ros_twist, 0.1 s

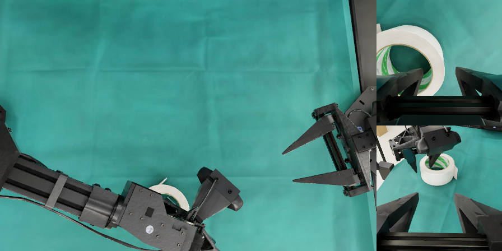R -88 -198 179, -29 92 -26, 95 30 -1, 44. L -200 -3 52, -1 -1 -100, -67 -74 1, 45. Camera -151 1 780, 21 -3 -98, -1 -100 3

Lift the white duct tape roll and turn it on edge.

right_twist: {linear: {x: 0.000, y: 0.000, z: 0.000}, angular: {x: 0.00, y: 0.00, z: 0.00}}
right_gripper: {position: 0.046}
left_twist: {linear: {x: 0.003, y: 0.001, z: -0.008}, angular: {x: 0.00, y: 0.00, z: 0.00}}
left_gripper: {position: 0.033}
